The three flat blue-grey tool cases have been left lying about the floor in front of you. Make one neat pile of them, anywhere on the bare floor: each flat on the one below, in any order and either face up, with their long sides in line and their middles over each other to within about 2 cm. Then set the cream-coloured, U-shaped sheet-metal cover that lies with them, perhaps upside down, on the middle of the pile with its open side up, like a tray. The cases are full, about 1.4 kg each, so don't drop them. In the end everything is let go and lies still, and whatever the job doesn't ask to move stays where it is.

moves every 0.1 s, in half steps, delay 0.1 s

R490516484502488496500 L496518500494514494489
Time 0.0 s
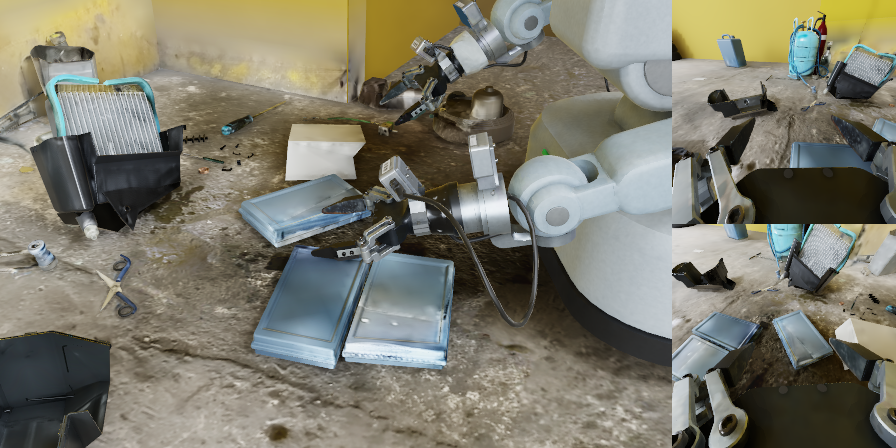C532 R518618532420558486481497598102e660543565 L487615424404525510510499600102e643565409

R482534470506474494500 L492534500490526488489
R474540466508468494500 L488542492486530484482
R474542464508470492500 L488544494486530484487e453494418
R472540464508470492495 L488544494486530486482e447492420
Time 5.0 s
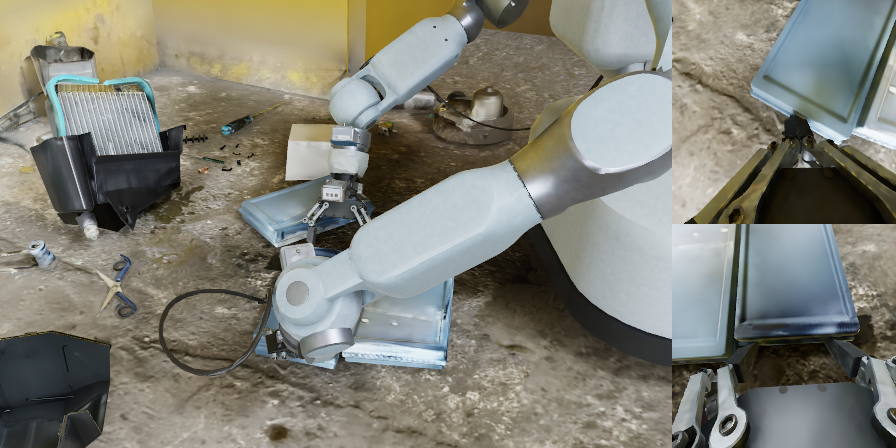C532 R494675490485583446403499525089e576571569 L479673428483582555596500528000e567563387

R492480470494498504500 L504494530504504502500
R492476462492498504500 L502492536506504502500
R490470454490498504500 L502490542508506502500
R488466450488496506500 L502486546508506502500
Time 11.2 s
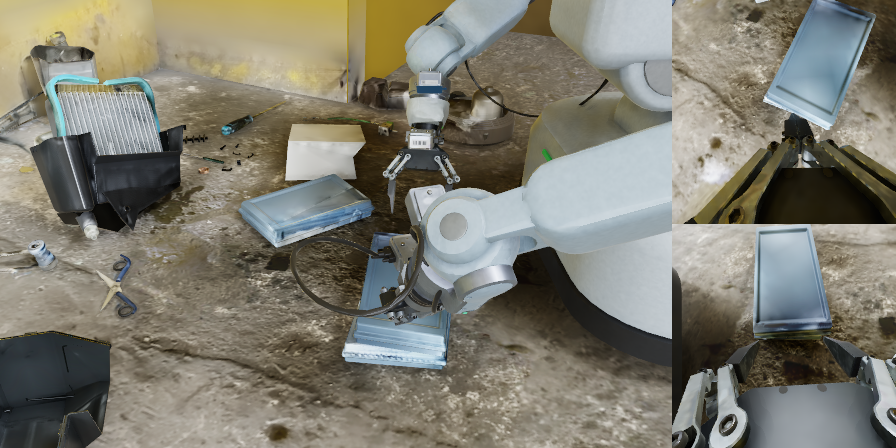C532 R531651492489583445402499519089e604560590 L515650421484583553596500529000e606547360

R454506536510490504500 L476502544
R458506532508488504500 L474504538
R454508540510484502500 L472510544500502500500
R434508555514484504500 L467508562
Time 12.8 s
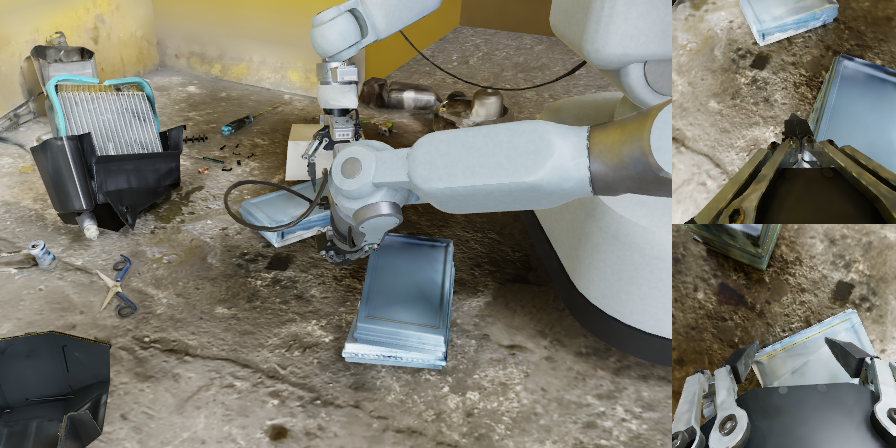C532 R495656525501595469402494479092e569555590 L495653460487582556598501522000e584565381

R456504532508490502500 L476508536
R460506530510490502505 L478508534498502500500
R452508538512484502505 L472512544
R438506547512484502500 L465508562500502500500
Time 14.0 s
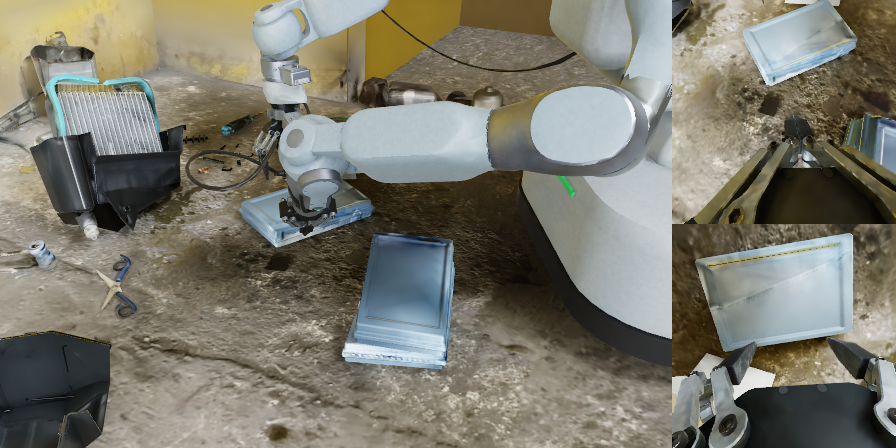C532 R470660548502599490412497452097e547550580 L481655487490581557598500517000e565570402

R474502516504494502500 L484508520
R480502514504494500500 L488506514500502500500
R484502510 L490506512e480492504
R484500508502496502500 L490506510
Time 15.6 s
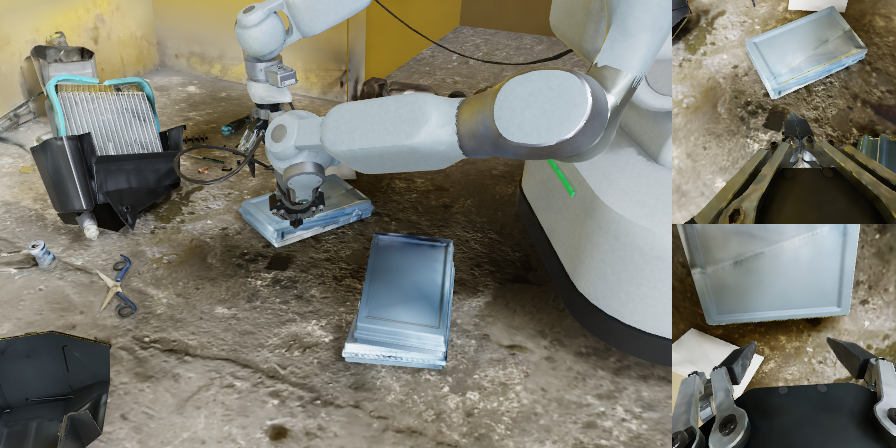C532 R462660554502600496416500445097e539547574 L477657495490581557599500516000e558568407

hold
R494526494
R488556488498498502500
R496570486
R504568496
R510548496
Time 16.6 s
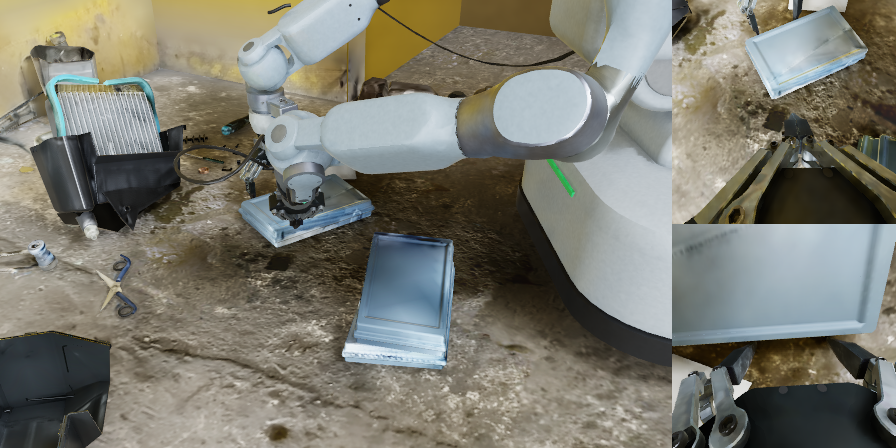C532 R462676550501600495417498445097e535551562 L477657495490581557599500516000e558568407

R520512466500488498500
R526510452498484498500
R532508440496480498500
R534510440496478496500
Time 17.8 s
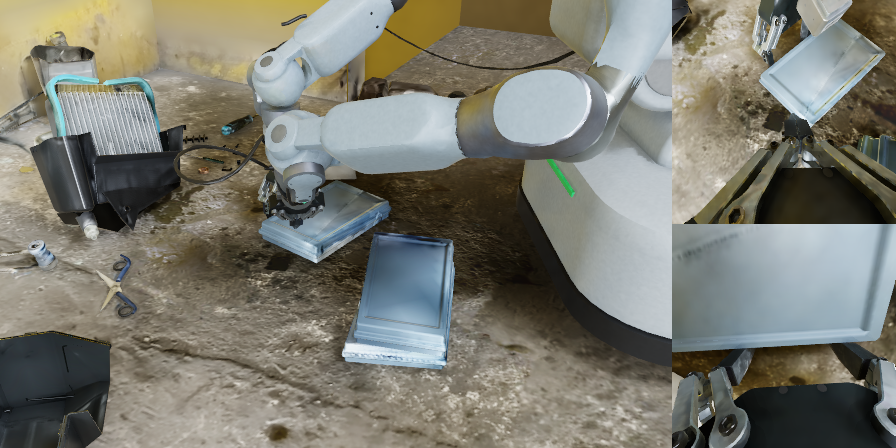C532 R471677533501600497436498423098e540554565 L477657495490581557599500516000e558568407

R522504470498484496500
R504468488498492496500
R490430498
R496428506492512500500
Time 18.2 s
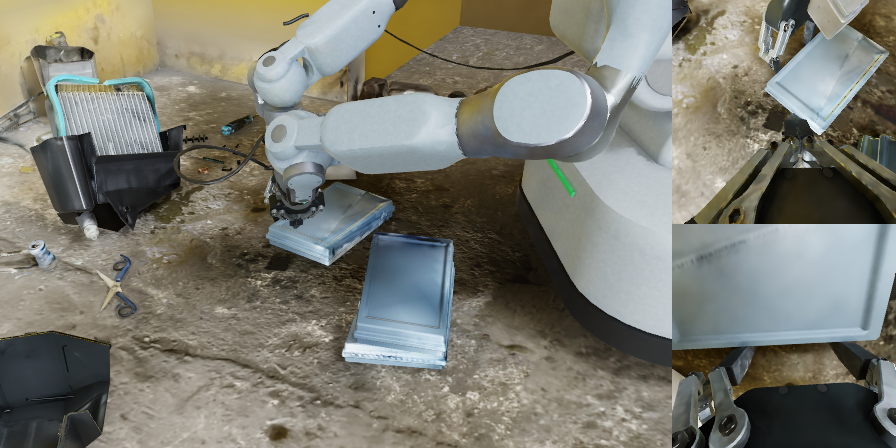C532 R474674530504600497443500418098e540553567 L477657495490581557599500516000e558568407

R510446510490526502500
R534482516490532498500
R542496508488534498500
R542500510488534498500
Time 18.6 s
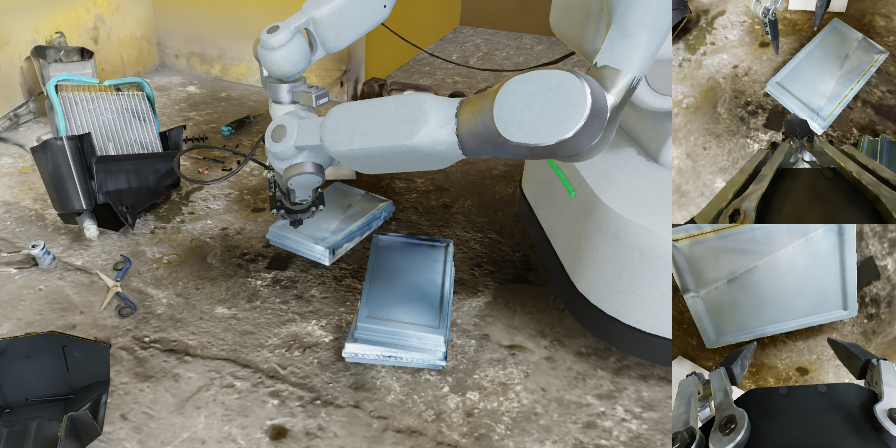C532 R476665533503599490428495430098e546551577 L477657495490581557599500516000e558568407

R542502514488534498500
R540504510488536498500
R542508512488536496500
R542508512488534498500
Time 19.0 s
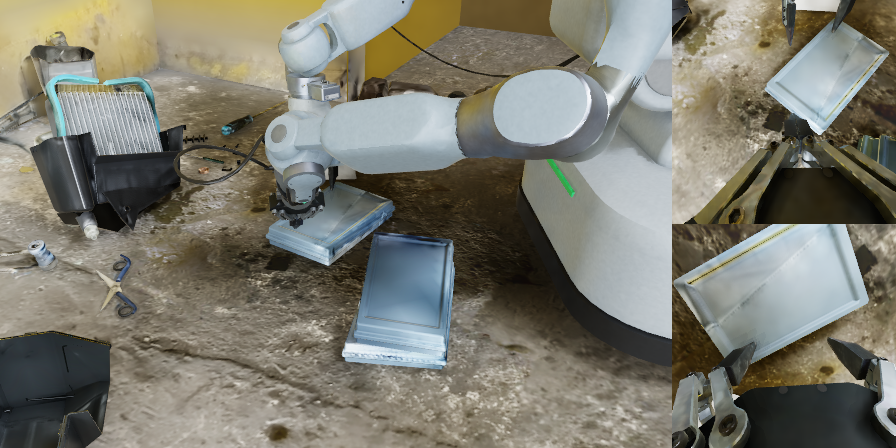C532 R484665536500598481413491452098e556552585 L477657495490581557599500516000e558568407

R542506514488536498500
R544506512488536496500
R542506512488534498500
R540508512488534498494
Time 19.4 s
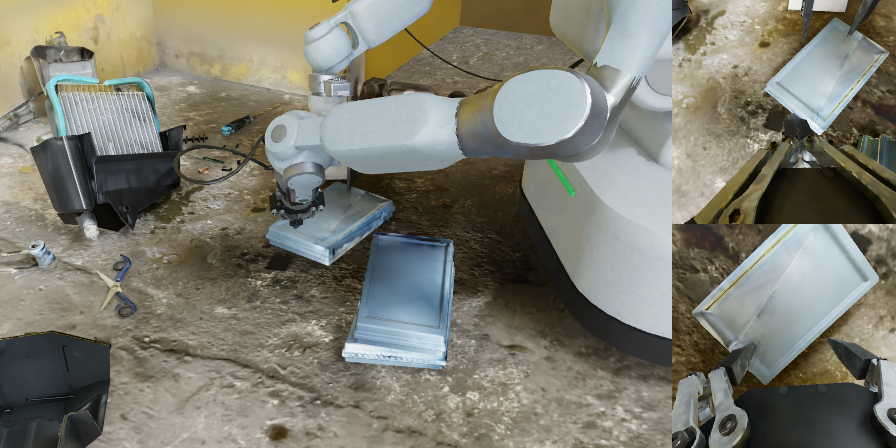C532 R491666538496596473403489477098e567553591 L477657495490581557599500516000e558568407

R542508514488536496494
R542506512490536496494
R542504514490536498500
R546502514488534498500
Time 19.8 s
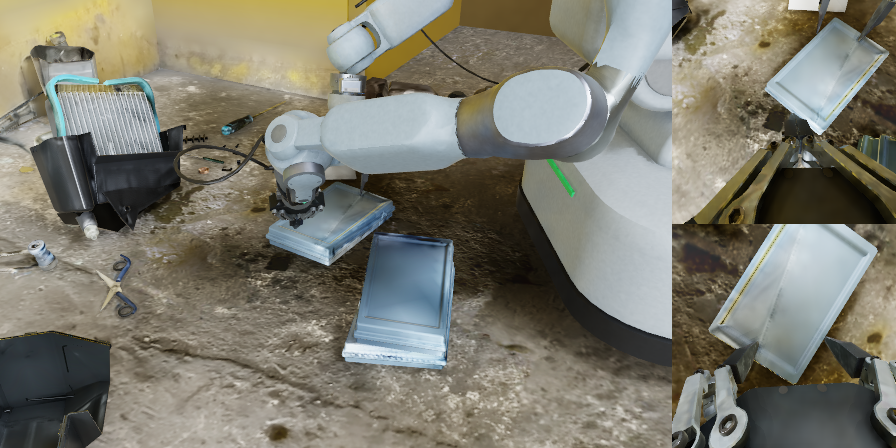C532 R497667541490594468401490500093e577553595 L477657495490581557599500516000e558568407

R550502516488534496500
R546504516490536496500
R544506514490536496500
R530508504494520498500
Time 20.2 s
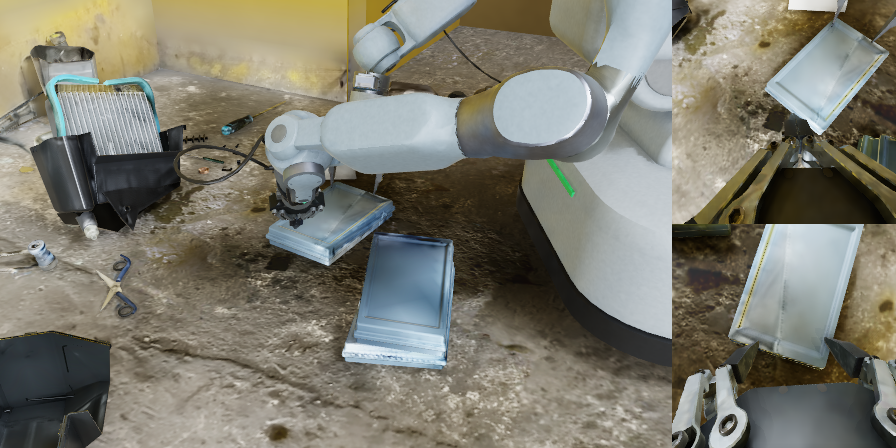C532 R505667544481591464405492530092e590551599 L477657495490581557599500516000e558568407

R528506506494518498500
R530504508492522496500
R536502510494520496500
R516500508498512500500
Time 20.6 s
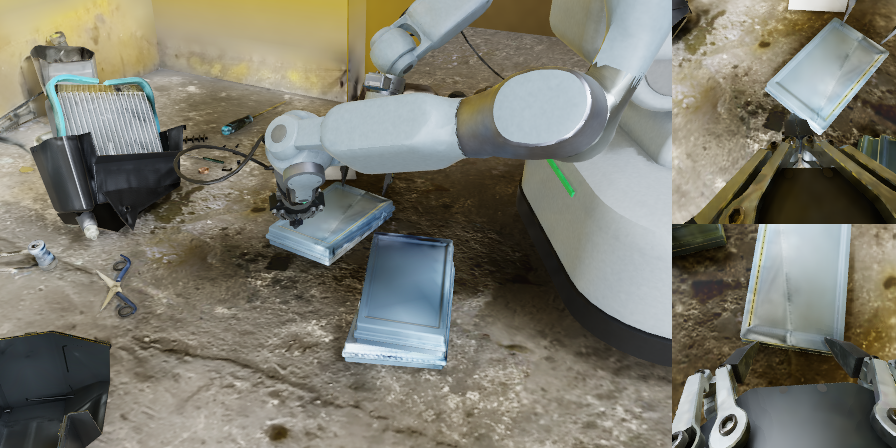C532 R509668545478590462410495543092e597550600 L477657495490581557599500516000e558568407

R512504502496510500494
R512506500494512498494
R516508500496514498500
R520508502496514498500
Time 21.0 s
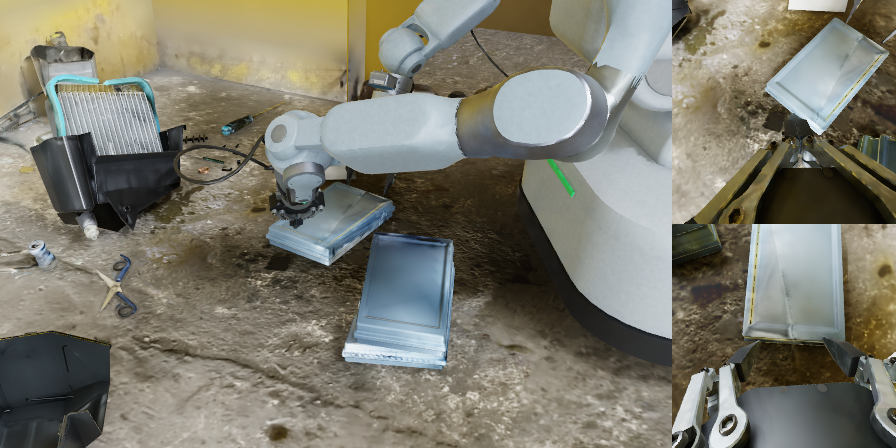C532 R511668547473589462415496552087e601550601 L477657495490581557599500516000e558568407

R526508504496512496500
R518502502496510498500
R506498498
R504502494
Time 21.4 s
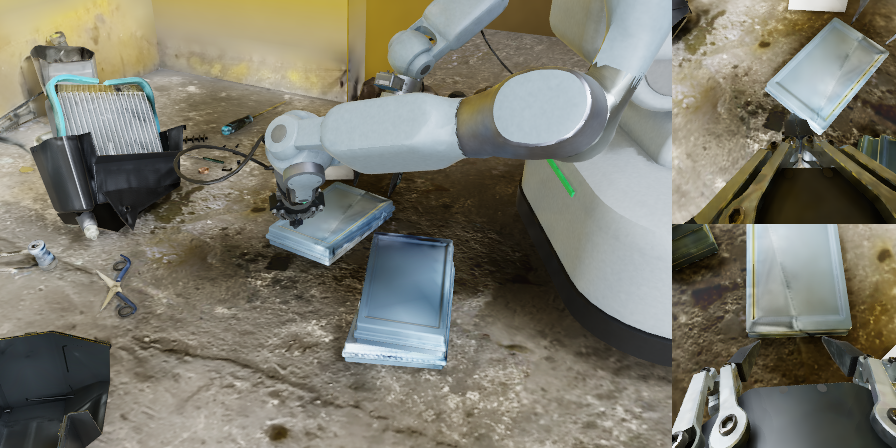C532 R515669548472588462419499558086e605549600 L477657495490581557599500516000e558568407

R500506492
R498508492
R500500500
R500500500
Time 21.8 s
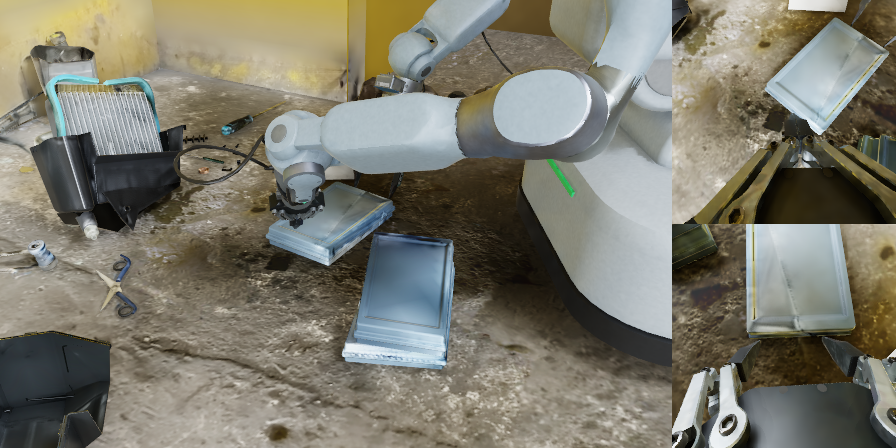C532 R515670548472588462419499559086e605550600 L477657495490581557599500516000e558568407

hold
hold
hold
hold
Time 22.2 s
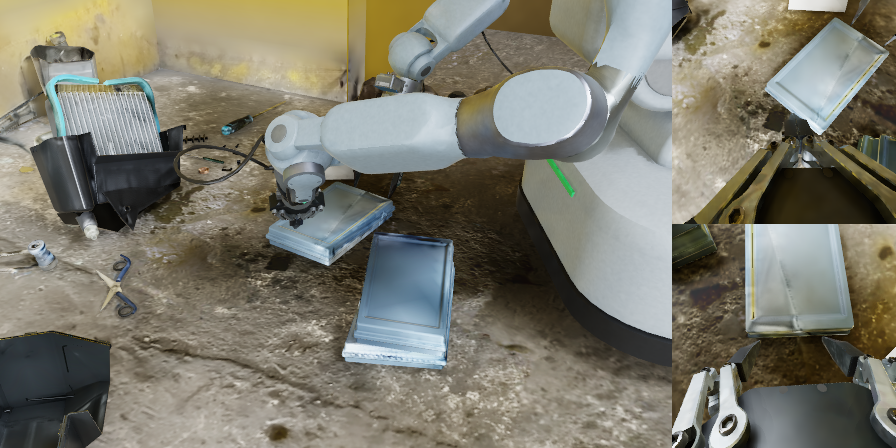C532 R515670548471588462419499559086e605550600 L477657495490581557599500516000e558568408

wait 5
R498506504 L492522504
R494514508 L482546506
R490516510 L484558502498500500500
R490514510 L488558494
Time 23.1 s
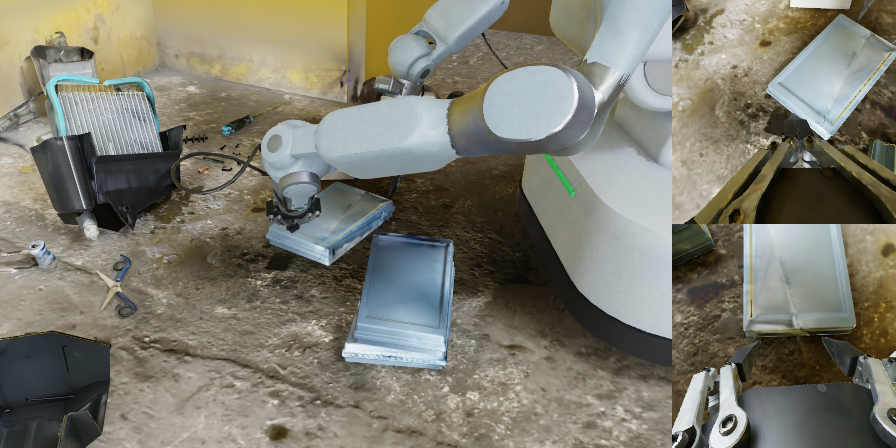C532 R514672549472588462419499559086e605551599 L474662497490581558599501516000e555568412

R492514508 L498554494
R492514506 L502552496
R490510498 L510536506
R488506490 L516518516e498498500
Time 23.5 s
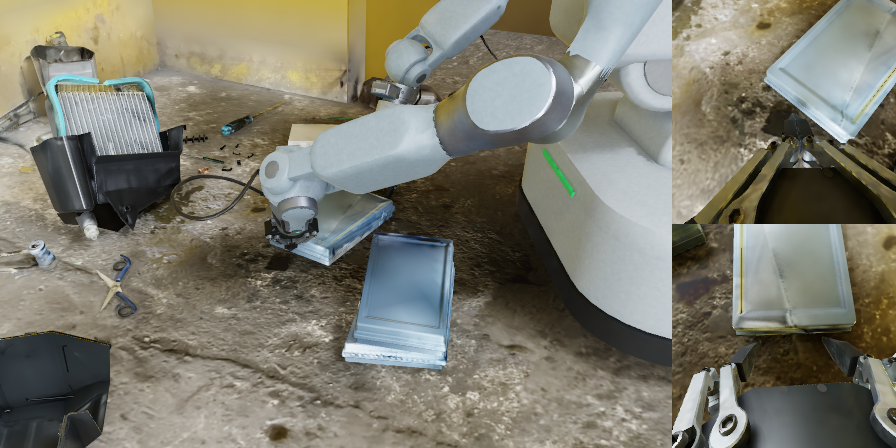C532 R513674550472588462419499559086e603553598 L474671497490581558599501516000e553567418

R488502486 L516506520e500498492
R488502484 L516502514
R488496486 L508494514
R488492486 L508494518502502500500
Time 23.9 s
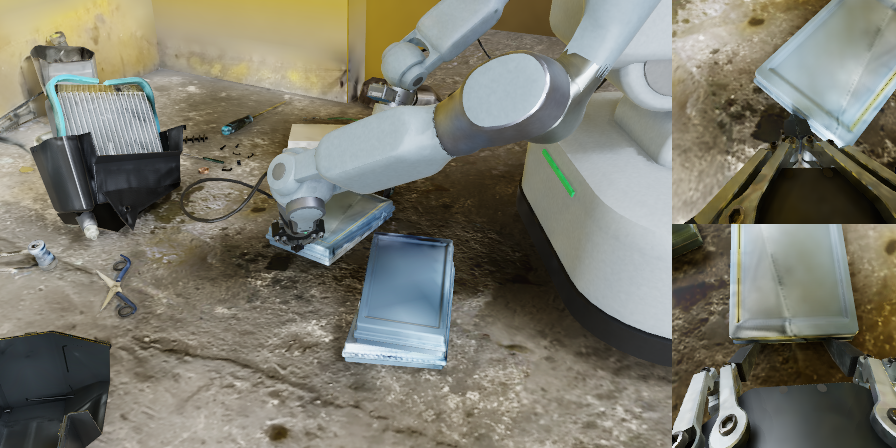C532 R511675547472588462419499559086e602554596 L476673500490582557599501516000e552567418

R484488482496498504500 L512494520
R480484476494498506500 L512492522504504500500
R476480468494498506500 L516490530506506500500e494496498
R470474462492498508500 L518488538508506498500e492494498
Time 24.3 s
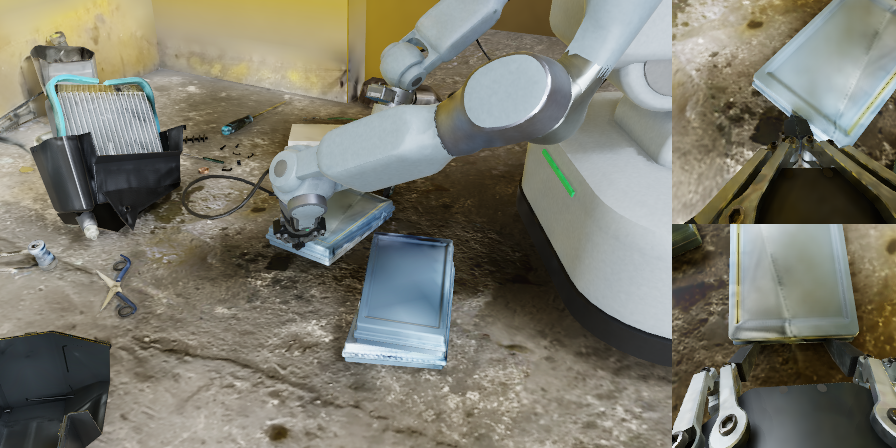C532 R511675547472588463419499559086e601554596 L477673501490582557599501516000e552567418

R468470458492498508500 L520484542508508498500
R464464454490498510500 L522480546508506498500
R464456452490496510500 L524470550510506498500
R464448450488496510500 L528462552510508498500
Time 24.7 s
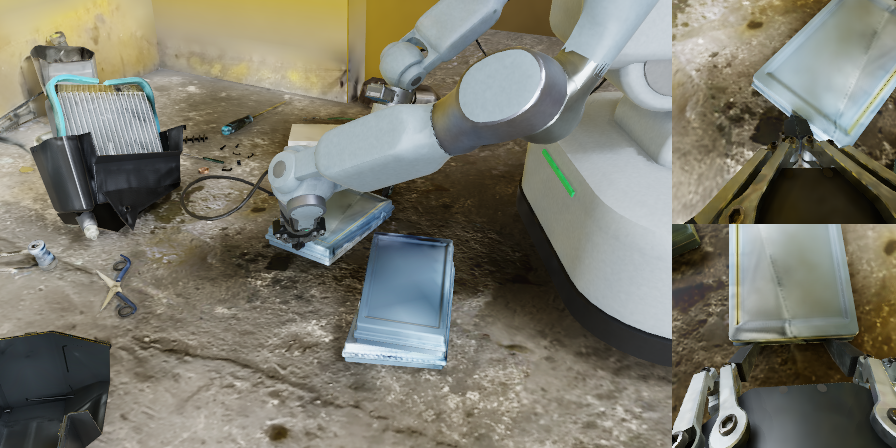C532 R510674548471588463419499559086e601554596 L477673500490582557599501516000e551566417

R470438450488496508500 L530452554510508498500
R472432452490496508500 L528442560512508498500
R470442452490496510500 L529450562512510498500e496496490
R470456450488498510500 L528464560512508498500e494496498
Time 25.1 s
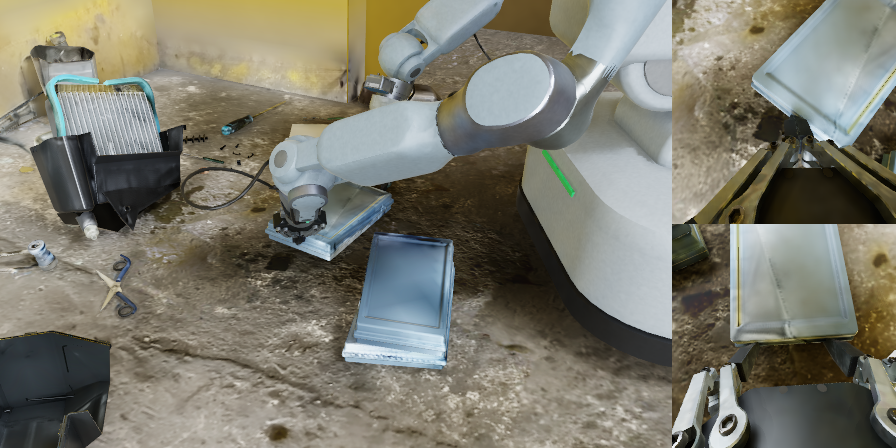C532 R509670547472588463419499558086e602552598 L477669500490582556599501516000e552566413

R472464450488498508500 L528472558510510498500
R470464450488498508500 L526472558512508498500
R468464450490498510500 L526472558512508498500
R468464450490496510500 L526472558512508498500
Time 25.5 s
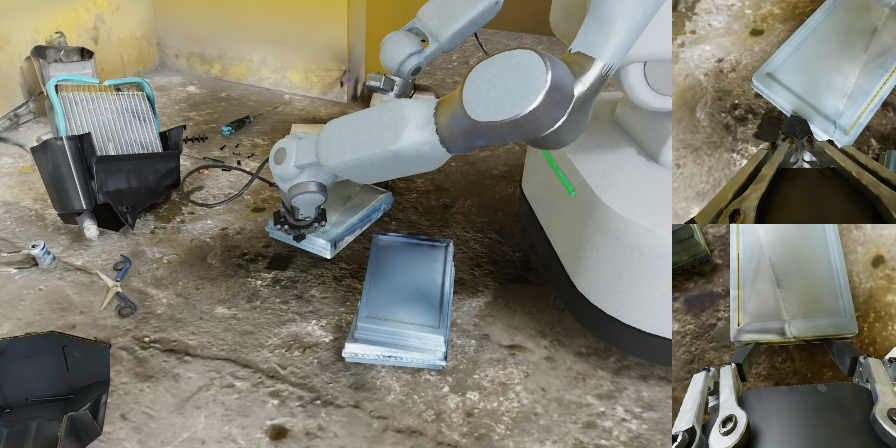C532 R510669547472588463419499559086e602552598 L477668500490582556599501516000e551566412

R470464450488496508500 L526472558512508498500
R468464450488496508500 L526472558512508498500
R468466452490498508500 L526472560512508498500
R470466454490498510500 L526472560512508498500
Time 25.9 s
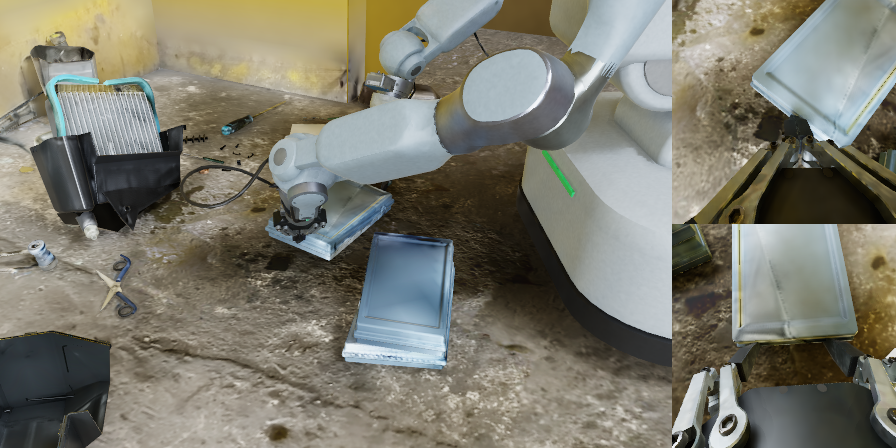C532 R510669547472588462419499559086e602552598 L477668500490582556599501516000e551566412

R470466452490498510500 L526472560512508498500
R470466452490496510500 L526472560512508498500
R470466454488496508500 L526472560512508498500
R468466454488496508500 L526472560512508498500
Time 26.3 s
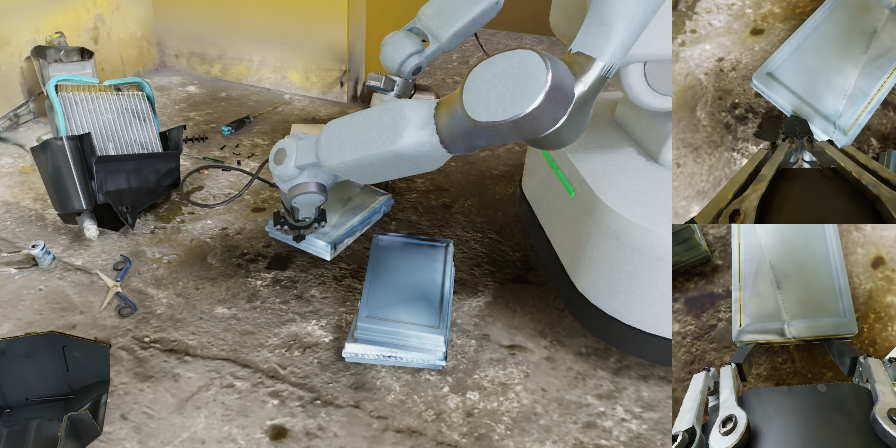C532 R510669547471588463419499559086e602552598 L477668500490582556599501516000e551566412

R468466454490498508500 L526472560512508498500
R468466452490498510500 L526472560512508498500
R470466452490498510500 L526472560512508498500
R468466452490496510500 L526472560512508498500
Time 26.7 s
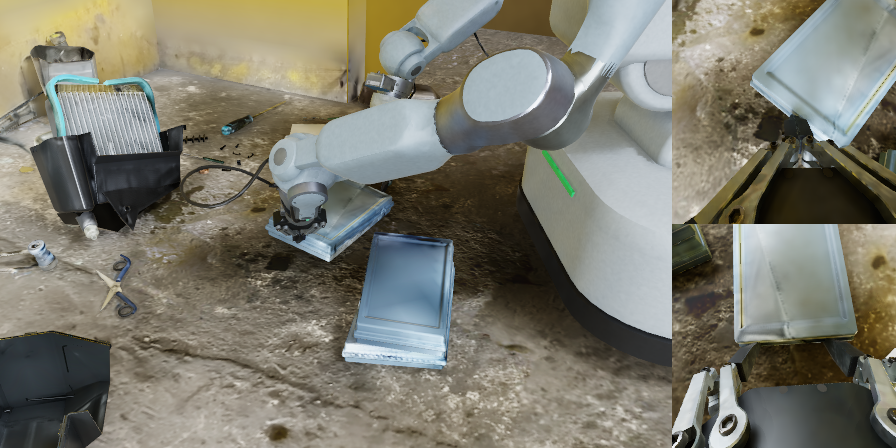C532 R510669547472588463419499559086e602552598 L477668500490582556599501516000e551566412

R468466452490496510500 L526472560512508498500
R468466454488496508500 L526472560512508498500
R466460452488498510500 L531470562512510496500
R464456450488498510500 L535468564512510496500
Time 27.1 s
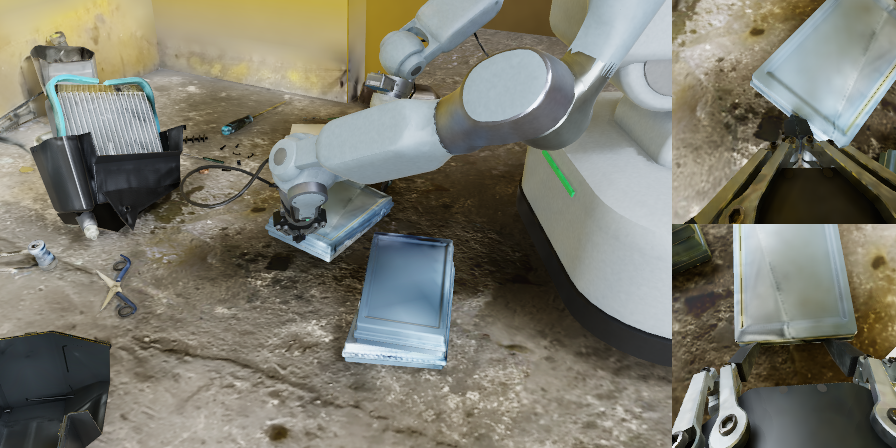C532 R510669547472588462419499558086e602552599 L477668500490582556599501516000e551566412

R464458450488498510500 L535468564512510496500
R466458452490496510500 L535470564514510496500
R466460450490496510500 L535472564514510496500
R466460450488498510500 L535472564512510496500
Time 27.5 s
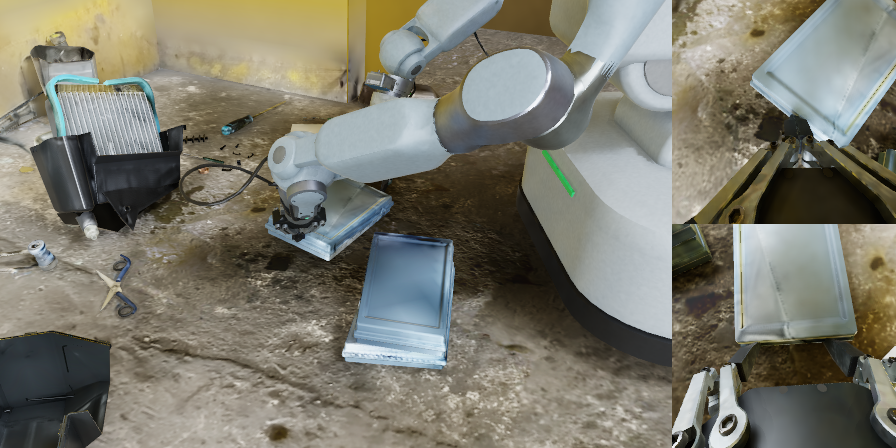C532 R510668547471588463419499559086e602552599 L477667500490582556599501516000e551565412

R466462448488498510500 L535472562512508496500
R466462448488498510500 L535472562512508496500
R464462450488496510500 L535472562512510496500
R464462450488496510500 L535474562514510496500
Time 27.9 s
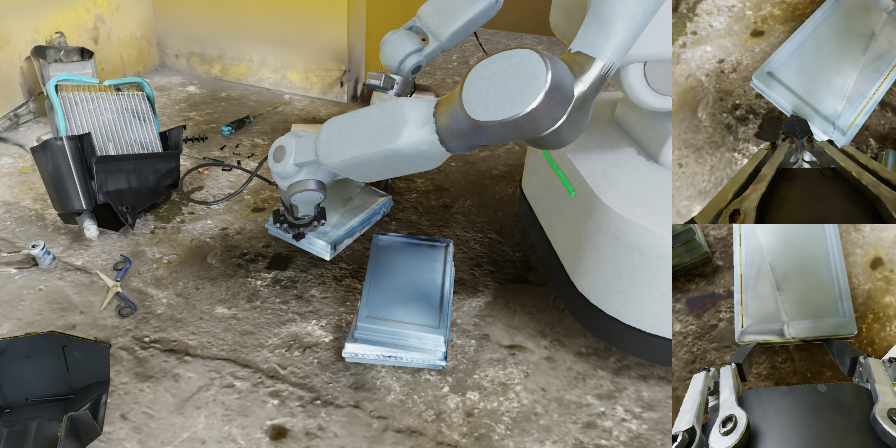C532 R510668547472588463419499559086e603551599 L477667500490582556599501516000e551565412

R464462450488498510500 L535474562514510496500
R464462450488498510500 L535474562512508496500
R464462448488496510500 L535474562512508496500
R464462448488496510500 L535474562512508496500
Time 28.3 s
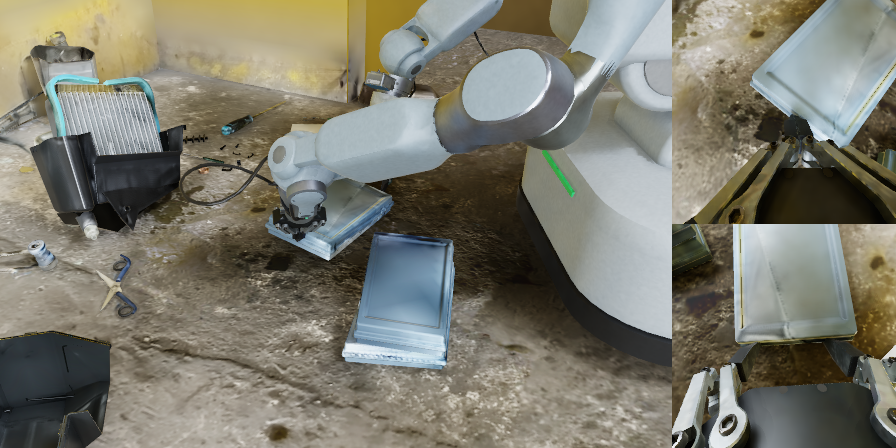C532 R510668547472588463419499559086e602551599 L477667500490582556599501516000e551565412

R464462450488498510500 L535474562512508498500
R464462450488498512500 L535474562512508498500
R464462448488498512500 L535474562512510496500
R464460448488498510500 L535474562512510496500
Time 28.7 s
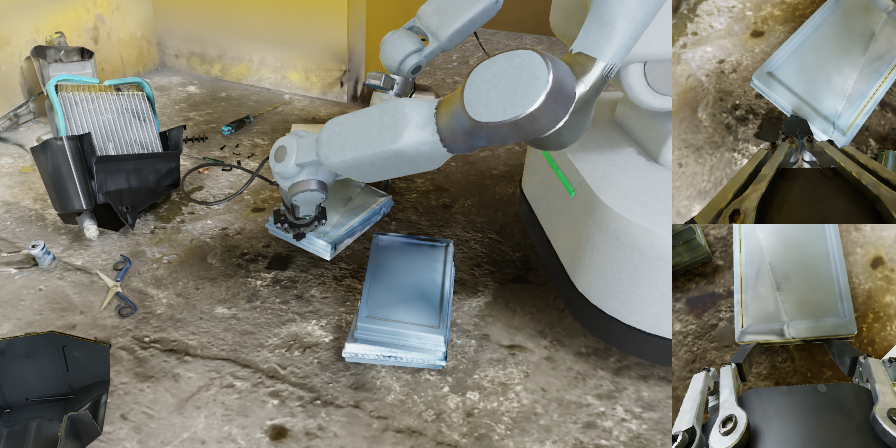C532 R510668547472588462419499559086e603551599 L477667500490582556599501516000e551566411

R464460448488496510500 L533474562512510496500
R464460448488496510500 L533474562512510496500
R464460448490498510500 L533474562512510496500
R464462450490498510500 L533474562512508496500
R464462450488496510500 L535474562512508496500
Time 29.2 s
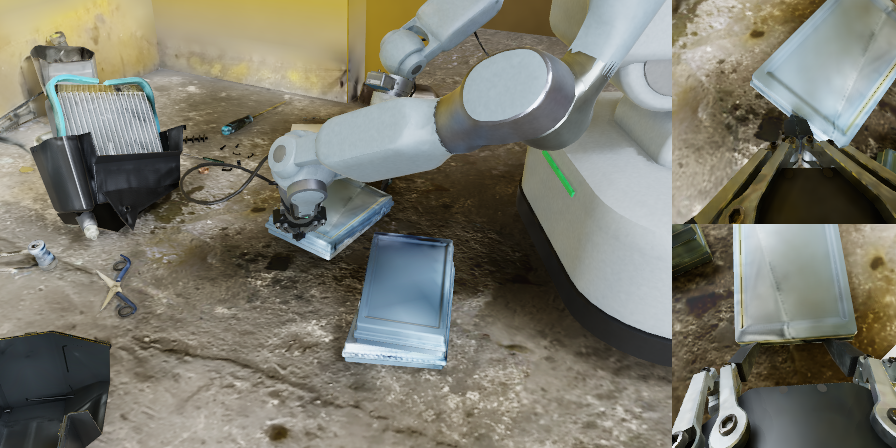C532 R510668547472588463419499559086e603551599 L477667500490582556599501516000e551565411

R464462450488496510500 L535476562512508496500
R464462450488498510500 L535474564514510496500
R464462450488498510500 L533474564514510498500
R464462450488498510500 L533474564512510496500
